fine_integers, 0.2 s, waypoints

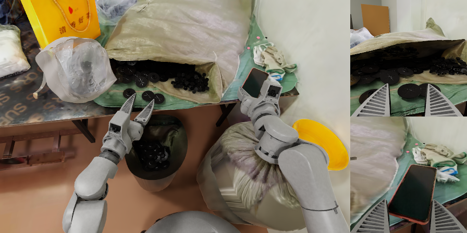R 729 -239 57, 79 -32 -52, -35 -93 4, 76. L 721 183 34, 90 -39 -19, -39 -92 0, 63. Camera 340 158 601, 47 -14 -87, -10 -99 10
72910,-23919,5711,25273,-4315,14154,7605,72139,18349,3425,22013,-4521,18117,6297

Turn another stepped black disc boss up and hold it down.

70806,-24816,8337,25396,-4275,14206,5984,72233,18279,3721,21943,-4561,18157,6358
